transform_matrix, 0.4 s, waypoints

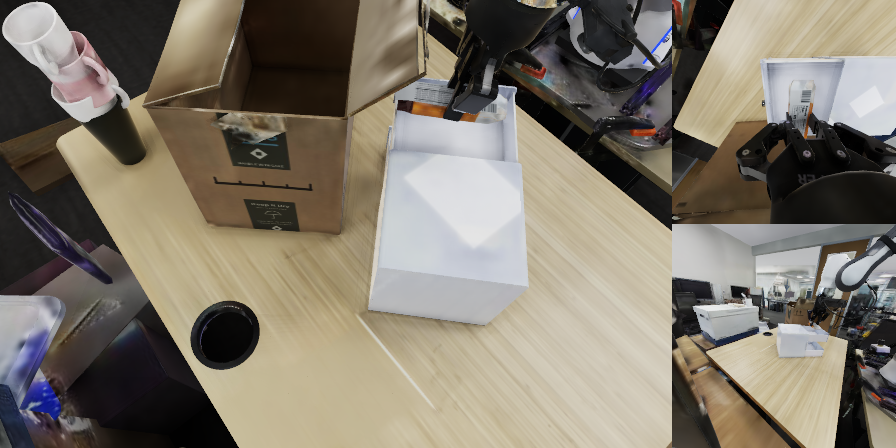R 449 -24 188, 10 -12 -99, 77 63 0, 34. Camera 819 174 620, -30 -34 -89, -75 66 0
matrix: -0.625 0.773 0.104 0.449 0.764 0.634 -0.120 -0.024 -0.159 0.005 -0.987 0.188; gripper: 0.034

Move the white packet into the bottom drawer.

matrix: -0.644 0.756 0.119 0.365 0.750 0.654 -0.093 -0.084 -0.148 0.029 -0.989 0.195
